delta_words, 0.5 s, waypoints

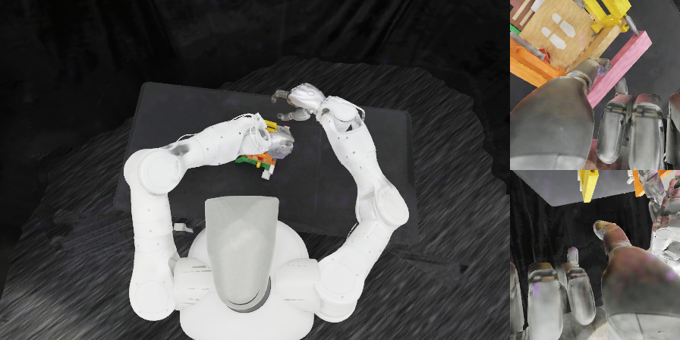R 72 986 529, -67 73 10, 35 44 -83, 40, tips -48 -71 200, -46 -120 200, -24 -78 98, -3 -82 92, 18 -87 80. L 90 1066 439, 22 76 62, 95 -2 -31, 17, tips -42 80 194, -43 106 195, -25 75 101, -5 78 96, 15 80 86. Camera 1288, -1 96 30, 100 1 0

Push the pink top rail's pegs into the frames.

R right 0 tipaway 0 open 3t500500500i500501500r500500500 L left 4 tipaway 0 close 17t500500500l500500500
